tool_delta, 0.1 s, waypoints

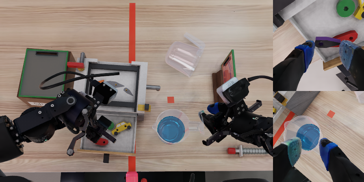R 158 697 165, -52 74 43, 80 24 56, 22. L -110 780 146, 5 100 0, 81 -4 -59, 31. Camera 896, 0 96 29, 100 0 0

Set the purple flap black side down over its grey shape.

R516464507516502508501 L490480488495509504490
